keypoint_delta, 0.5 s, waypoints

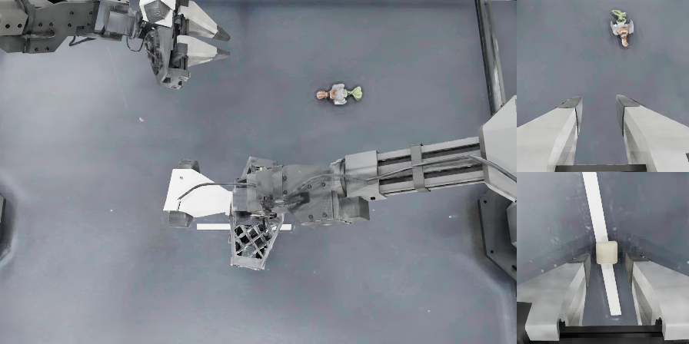R 3 791 147, -6 100 2, 15 -1 99, 25. L -44 705 402, 90 44 1, 1 1 -100, 24. Camera 810, 2 96 28, 100 -2 0

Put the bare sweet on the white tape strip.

R515466499487499502487499502 L500500500500500505500500496
